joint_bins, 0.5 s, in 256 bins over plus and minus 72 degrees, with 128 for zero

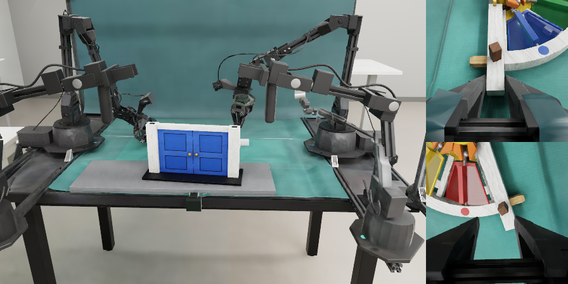R joints -4 -3 33 2 49 11, 18 -130 74, -2 17 -99, 96 -27 -6, 37. L joints 4 4 72 3 -42 0, 17 143 14, 3 -83 -56, -100 -3 -1, 19. Camera -1175 -92 477, 93 4 -36, 5 -100 0

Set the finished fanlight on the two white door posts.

126 117 143 129 118 98 150 128 128 128 128 128 128 48
